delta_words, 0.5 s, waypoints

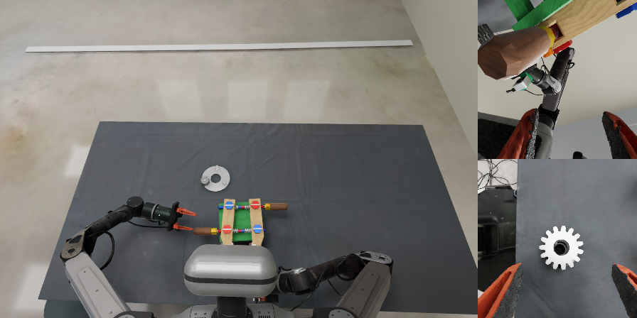R 67 1125 89, -51 86 2, 4 0 100, 68. L -201 1038 314, 97 5 -23, 23 -52 82, 49. Camera 1212, -1 87 50, 100 2 0

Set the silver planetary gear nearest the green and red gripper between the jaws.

R tipaway 0 open 1 L left 35 down 64 near 25 tipnear 21 ccw 14 tipright 1 open 1
